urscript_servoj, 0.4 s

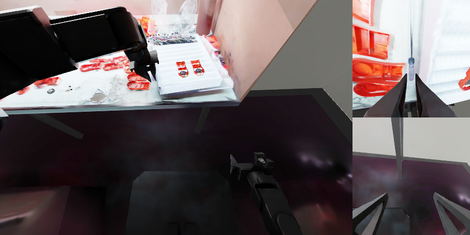R joints 41 9 -3 -116 -1 -3 19, 326 -262 -167, 83 -7 -55, 1 -99 14, 99. L joints 78 -29 -85 91 112 69 -59, 601 124 14, 4 -18 -98, 19 -97 18, 18. Torso joints 160. Base. Camera 220 23 353, 50 1 -87, 0 -100 -1
servoj([0.7137, 0.1494, -0.0517, -2.0180, -0.0184, -0.0464, 0.3241]) # right
rq_move(3) # right
servoj([1.3571, -0.5141, -1.4765, 1.5914, 1.9469, 1.2080, -1.0337]) # left
rq_move(210) # left
set_torso([0.160])
set_base([0.000, 0.000, 0.0000])

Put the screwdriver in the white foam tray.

servoj([1.3558, -0.5120, -1.4760, 1.5898, 1.9457, 1.2076, -1.0336]) # left
rq_move(255) # left
set_base([0.000, 0.000, -0.0006])
